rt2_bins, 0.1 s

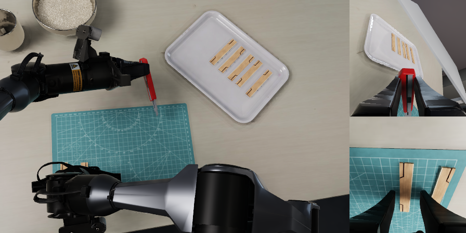R 162 77 17, 23 -3 -97, 7 100 -2, 33. L 359 -68 109, 14 -95 -29, -57 -31 76, 16. Camera -2 -1 850, 31 -15 -94, -16 -98 10

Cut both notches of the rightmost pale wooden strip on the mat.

0 128 128 130 128 128 128 255 128 128 128 128 128 128 255
